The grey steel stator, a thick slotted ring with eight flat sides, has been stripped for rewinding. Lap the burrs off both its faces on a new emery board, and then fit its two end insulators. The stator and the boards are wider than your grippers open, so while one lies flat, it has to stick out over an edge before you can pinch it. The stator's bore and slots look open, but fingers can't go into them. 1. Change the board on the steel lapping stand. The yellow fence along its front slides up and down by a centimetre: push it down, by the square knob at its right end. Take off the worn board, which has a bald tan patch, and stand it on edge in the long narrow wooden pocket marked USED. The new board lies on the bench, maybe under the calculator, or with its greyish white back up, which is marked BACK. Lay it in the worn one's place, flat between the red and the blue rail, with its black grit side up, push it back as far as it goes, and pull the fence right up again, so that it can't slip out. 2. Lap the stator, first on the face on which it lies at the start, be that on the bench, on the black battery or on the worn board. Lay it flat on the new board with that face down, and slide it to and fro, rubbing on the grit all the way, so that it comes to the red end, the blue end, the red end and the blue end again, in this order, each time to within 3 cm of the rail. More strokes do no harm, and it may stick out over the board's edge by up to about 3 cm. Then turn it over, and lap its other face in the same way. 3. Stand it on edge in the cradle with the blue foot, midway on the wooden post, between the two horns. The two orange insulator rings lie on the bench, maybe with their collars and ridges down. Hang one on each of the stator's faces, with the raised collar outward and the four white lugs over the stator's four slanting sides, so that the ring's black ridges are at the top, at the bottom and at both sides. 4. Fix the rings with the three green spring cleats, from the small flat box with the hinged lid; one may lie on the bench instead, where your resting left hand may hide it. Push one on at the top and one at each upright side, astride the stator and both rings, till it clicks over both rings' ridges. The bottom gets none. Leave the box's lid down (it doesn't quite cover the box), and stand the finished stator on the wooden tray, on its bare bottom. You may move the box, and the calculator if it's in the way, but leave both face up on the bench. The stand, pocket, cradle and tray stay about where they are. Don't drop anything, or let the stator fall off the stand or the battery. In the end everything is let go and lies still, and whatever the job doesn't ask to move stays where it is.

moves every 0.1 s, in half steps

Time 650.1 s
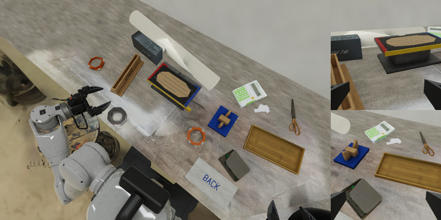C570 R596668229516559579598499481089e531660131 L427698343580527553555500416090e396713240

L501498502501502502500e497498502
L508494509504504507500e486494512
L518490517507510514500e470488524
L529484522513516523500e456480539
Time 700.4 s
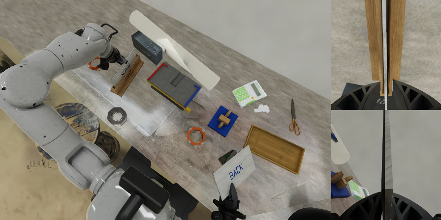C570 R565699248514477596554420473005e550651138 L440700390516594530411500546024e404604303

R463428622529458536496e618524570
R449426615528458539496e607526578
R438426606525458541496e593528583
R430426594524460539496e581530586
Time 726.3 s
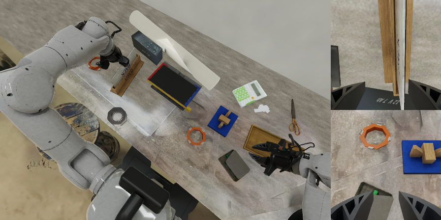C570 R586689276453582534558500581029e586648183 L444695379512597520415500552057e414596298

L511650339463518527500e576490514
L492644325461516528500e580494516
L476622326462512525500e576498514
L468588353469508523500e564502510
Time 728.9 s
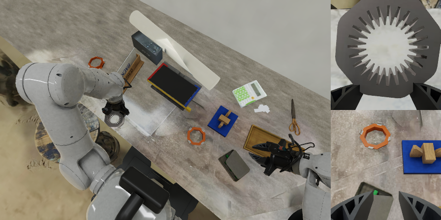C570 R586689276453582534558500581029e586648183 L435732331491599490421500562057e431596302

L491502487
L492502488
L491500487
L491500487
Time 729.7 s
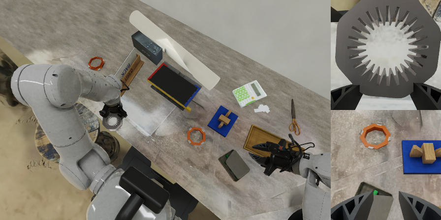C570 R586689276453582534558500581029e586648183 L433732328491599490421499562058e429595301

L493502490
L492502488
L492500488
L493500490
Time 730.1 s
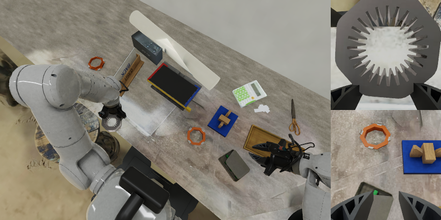C570 R586689276453582534558500581029e586648183 L432732327491599490421499562058e429595300

L493500490
L493500490
L494500492
L497502495
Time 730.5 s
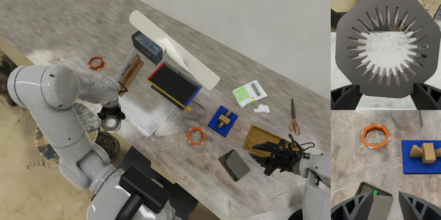C570 R586689276453582534558500581029e586648183 L431732326491599490421499562058e428594300

L498502497
hold
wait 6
L506476506499498498500
L512452514
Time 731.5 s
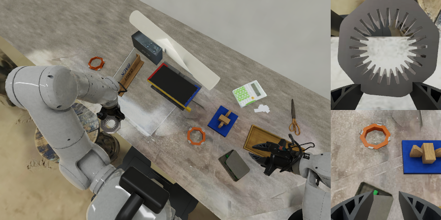C570 R586689276453582534558500581029e586648183 L431730324491599487421501561058e428593298

L515448523501486497500
L513456523502476499500
L506472508499468498500
L501484502497464495500
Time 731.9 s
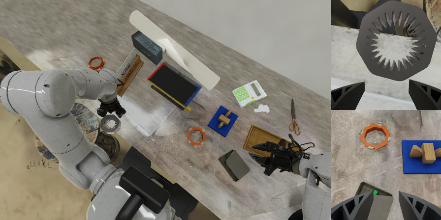C570 R586689276453582534558500581029e586648183 L432723325494599484412502548058e429591294

L496490498496464493500
L496492498494464494500
L497492495491464494500
L497494495491464494500
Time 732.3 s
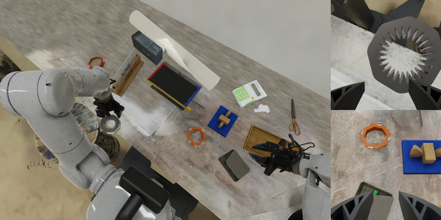C570 R586689276453582534558500581029e586648183 L431722322504597476402509519058e429591294

L496496493490464492500
L496496493490464492500
L494496494487464492500e508508516
L494498494487466492500e510512519
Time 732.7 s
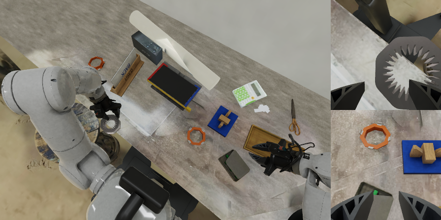C570 R586689276453582534558500581029e586648183 L431721320515594470401515495058e428592296

L491500494486466493500
L492498491486466493500
L491498494486466493500
L493498493485466491500
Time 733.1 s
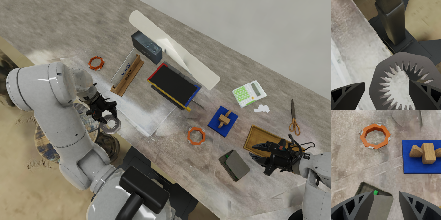C570 R586689276453582534558500581029e586648183 L429720316530588464407518466058e428595301

L493500493485466491500
L491500494485466491500
L491500494482468490500
L490500492480468492500e669616604
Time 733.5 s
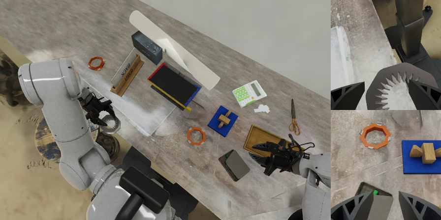C570 R586689276453582534558500581029e586648183 L429720315545582464419521446058e430601308

L482500483472466494500e657640607
L478500478467460493500e614650597
L476502475473458492500e547616575
L481504482481470496500e515576545
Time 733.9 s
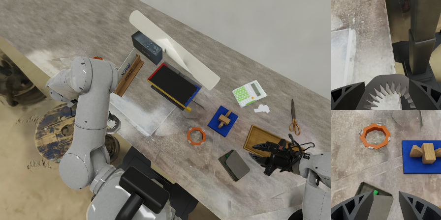C570 R586689276453582534558500581029e586648183 L427719312557574464432518429058e445617320

L483508489492490503500
L498502504
L500500507
L502500506
L502500506
L502500506
L502500506
L502500506
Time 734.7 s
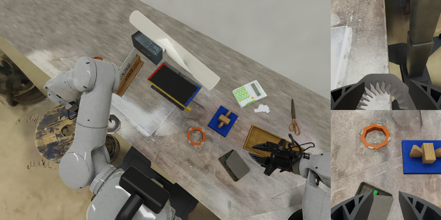C570 R586689276453582534558500581029e586648183 L425720310558573464435514425058e446621322

L502500506
L501500504
hold
hold
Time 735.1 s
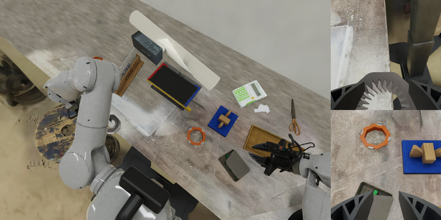C570 R586689276453582534558500581029e586648183 L425720311558573464435515425058e446620322

hold
L499500503e497498499
L494498509506496501500e492490496
L487494516512494504500e486476490
L475488521518490505500e479464483
L468482528522486507500e472454475
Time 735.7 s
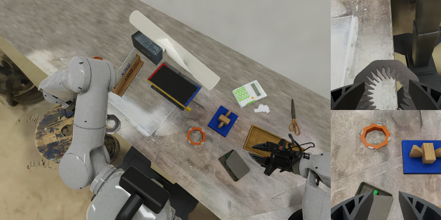C570 R586689276453582534558500581029e586648183 L421719315557578475438520424058e443616320

L459480532525482510500e465448468
L454478535529478512500e460442462
L447478532529472512500e453440454
L442476529528466510500e447442449
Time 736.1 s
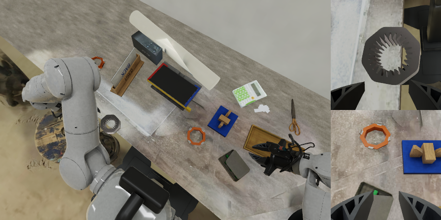C570 R586689276453582534558500581029e586648183 L410715322551586500449530419058e435605312

L438478522525460510500e441444443
L437482513522456507500e438446435
L442488503518452505500e435452430
L446494490513450501500e433460427
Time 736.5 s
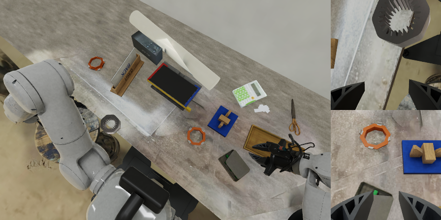C570 R586689276453582534558500581029e586648183 L398713324541588524470538412058e424596302

L457502478508448494500e430468426
L469510470504448488500e430478426
L484518465499448484500e433486427
L498524461496452479500e437492429
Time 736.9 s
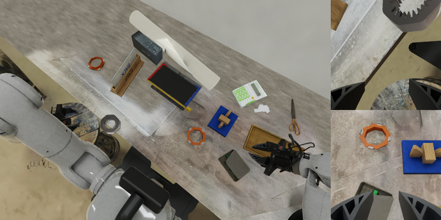C570 R586689276453582534558500581029e586648183 L389715318532586540506540409058e411591287

L514524460495456474500e440500434
L525526462492460474500e446504440
L536524467491466472500e452508445
L540518474492474474500e459510455
